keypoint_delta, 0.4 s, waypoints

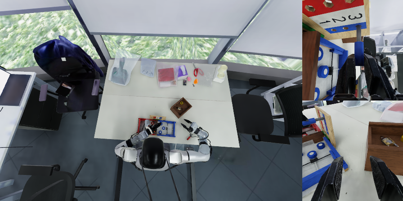R 277 1029 168, -75 23 62, 64 2 77, 38. L 86 1029 154, 80 19 57, 24 -97 -1, 13. Camera 1122, 1 95 32, 100 -1 0

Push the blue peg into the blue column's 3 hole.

R500500500497500497502500504 L501495513497520500503495497
